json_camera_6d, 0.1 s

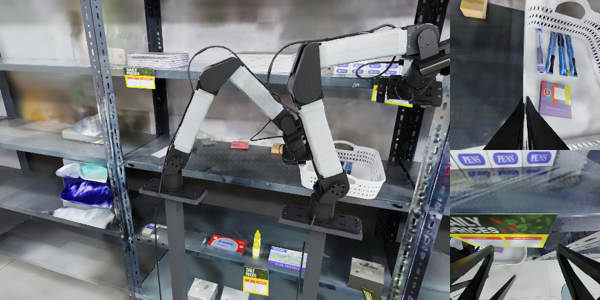R 489 -134 805, 29 25 93, 94 13 -32, 98. L 276 49 1050, 36 49 79, 92 -6 -39, 3. Camera 473, 1 -94 -35
{"right": {"position": [0.489, -0.134, 0.805], "rotation": [0.198, -0.960, 0.196, 0.937, 0.126, -0.325], "gripper": 0.098}, "left": {"position": [0.276, 0.049, 1.050], "rotation": [0.145, -0.869, 0.474, 0.920, -0.058, -0.388], "gripper": 0.003}}

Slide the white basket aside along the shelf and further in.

{"right": {"position": [0.489, -0.134, 0.805], "rotation": [0.197, -0.960, 0.196, 0.937, 0.126, -0.325], "gripper": 0.098}, "left": {"position": [0.304, 0.047, 1.057], "rotation": [0.137, -0.888, 0.440, 0.932, -0.035, -0.361], "gripper": 0.000}}
